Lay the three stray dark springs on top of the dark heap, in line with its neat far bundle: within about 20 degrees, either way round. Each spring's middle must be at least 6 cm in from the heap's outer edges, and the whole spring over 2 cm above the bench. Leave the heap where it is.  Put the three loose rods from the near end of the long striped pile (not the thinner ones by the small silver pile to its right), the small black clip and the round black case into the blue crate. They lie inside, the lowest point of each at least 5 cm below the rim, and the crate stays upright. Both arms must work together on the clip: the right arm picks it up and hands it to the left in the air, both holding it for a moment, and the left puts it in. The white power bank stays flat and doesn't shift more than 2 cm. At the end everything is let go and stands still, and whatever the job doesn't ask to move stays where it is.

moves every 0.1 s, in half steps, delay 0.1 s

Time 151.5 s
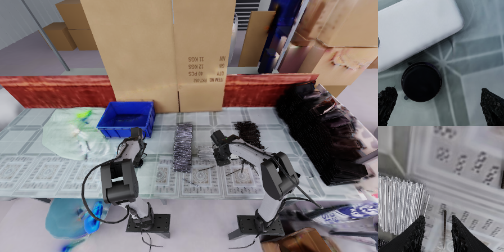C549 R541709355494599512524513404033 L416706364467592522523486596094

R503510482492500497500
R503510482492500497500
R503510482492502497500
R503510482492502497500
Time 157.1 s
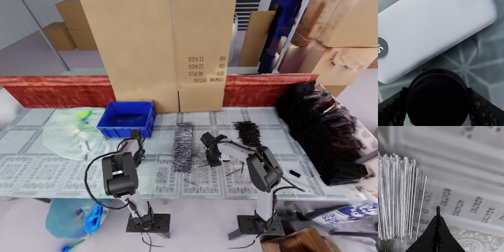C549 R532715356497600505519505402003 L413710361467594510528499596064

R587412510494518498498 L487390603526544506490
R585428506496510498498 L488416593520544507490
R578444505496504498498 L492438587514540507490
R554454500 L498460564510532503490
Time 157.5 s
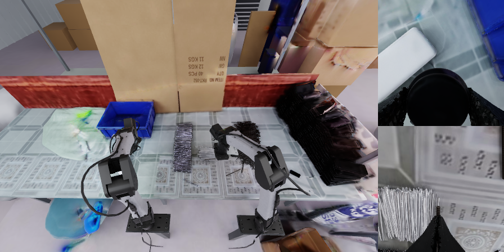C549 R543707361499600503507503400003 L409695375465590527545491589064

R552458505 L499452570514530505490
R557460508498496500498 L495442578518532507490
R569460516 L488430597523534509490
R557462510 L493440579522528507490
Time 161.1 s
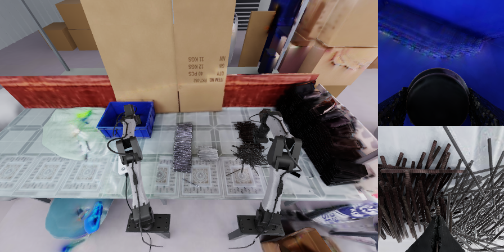C549 R606708387500600501497501400003 L392712441469575558591505541064

R516520493 L508482530514508495490
R516518493 L510478529514508495490
R515514491 L510472525514508497490
R513510489 L510462525516508497490
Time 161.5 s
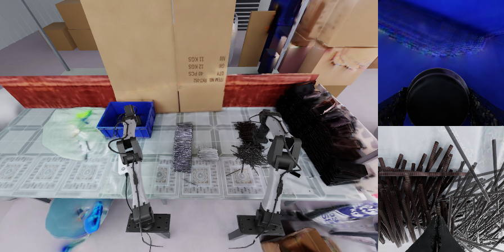C549 R606710387500600501498501400003 L392715441470576557591505541064

R513508489 L510458527518508497490
R513508489 L510458527518508497490
R513508489 L510458527518508497490
R513508489 L510458527518508497490
R511508489 L510458527518508499490
R511508489 L508458526516506499490
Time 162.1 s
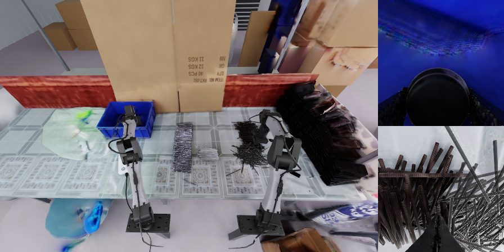C549 R606710387500600501498501400003 L392715441472576558592504540064

R511508489 L506458526516504501490
R511508489 L506458526516504501490
R511508489 L506458524516504501490
R511508489 L506458524516504501490
R511508489 L504458524516504501490
R507506491 L504458526516504501490
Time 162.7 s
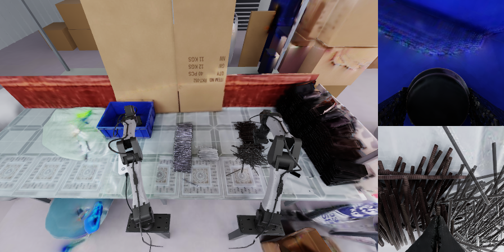C549 R607710387500600500498500400003 L392715441472576558592504540064

R504502494 L506458526516504501490
R500500496 L506458526516504501490
L504458524516504501490
L504458524516504501490
L506458524516504501490
L504458526516504501490
L504458524516504501490
L504458526516504501490
L506458526516504501490
L504458524516504501490
L506458524516504501490
R500500498498500500517 L504458524516504501515
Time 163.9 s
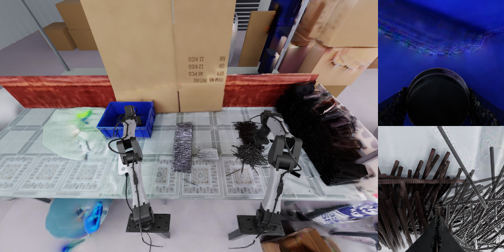C549 R608711386500600500498500400003 L392715441472576558592504540064

R500500498498500500517 L504458524516504501515
R500498498498500500513 L506458524516504501514
L506458524516504501500
L504460524516504501500
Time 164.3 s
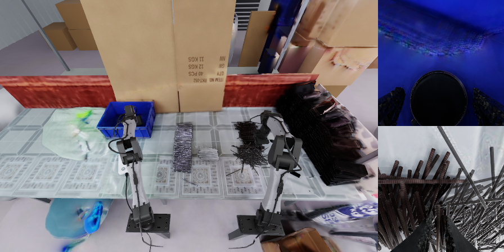C549 R608711386500600500498500400018 L392715442472576558592504540077

L506460524516504499500
R500492498500498500500 L505430520520504503500
R500484498 L507400518524506504500
R500482498 L507394516524506504500
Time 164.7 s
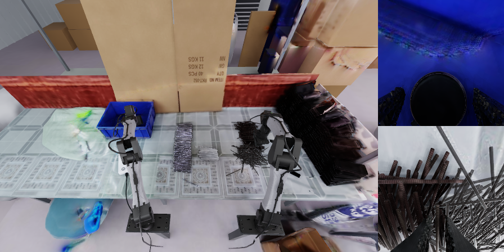C549 R608711386499600499498499400018 L392715442472576558592504540077

R500476500502496500500 L507358518530504506500
R500468502 L505332520535504508500
R500470504 L505350518531504508500
R500466506506498498500 L507346516533504508500
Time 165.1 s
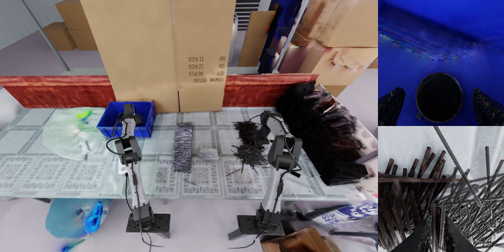C549 R607711385499600497500497400018 L392707441471573561592503540077

R500468506506498498500 L507374512526506506500
R498462504506498500500 L509368507527506508500
R496456504508496499500 L510354505531506508500
R496450504508496499500 L510336503533504510500
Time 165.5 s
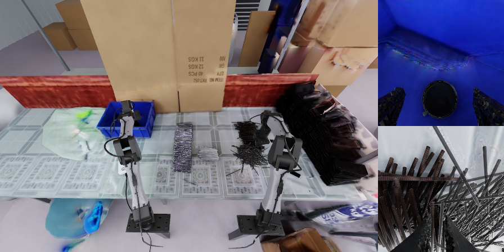C549 R607710385499600497501497400018 L392697441469569565592503540077

R496452504508496499500 L511350507531504508500
R496452506510498497500 L509368509529504508500
R490450503510496499500 L522374497525508510500
R486444499512496499500 L535366482521510513500
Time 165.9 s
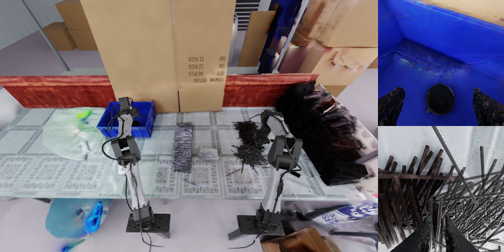C549 R607709384499600496502496400018 L392688440469566568592503540077

R484438495512494499500 L542352473521512515500
R486440497512496499500 L531358486523510513500
R479440489512496499500 L549382477513518515500
R471444482512494499500 L568416463497526516500
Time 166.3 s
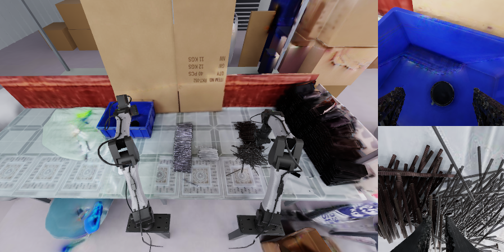C549 R607706384499600497503497400018 L394676436468563571593506537077

R469448482510494499500 L570440461493526516500
R467448488514494499500 L577442453489530517500
R465452490516494499500 L581448445485534517500
R469458490516494499500 L569450447487530515500
